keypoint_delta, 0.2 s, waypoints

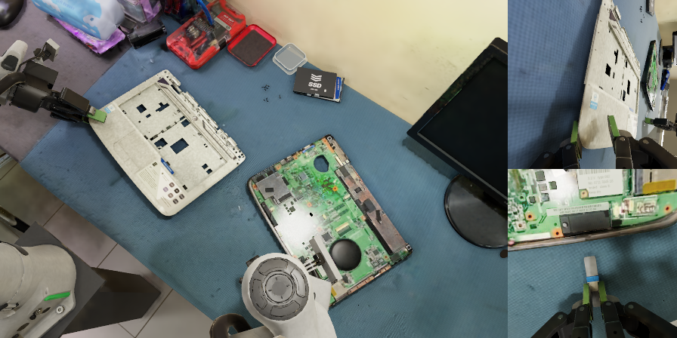R 30 789 7, 0 100 0, 53 0 -85, 12. L -352 765 375, 79 59 -14, 58 -81 -10, 37. Camera 803, 0 95 32, 100 0 0

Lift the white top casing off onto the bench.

R500500500504500492495500508 L500500500503496499497503500
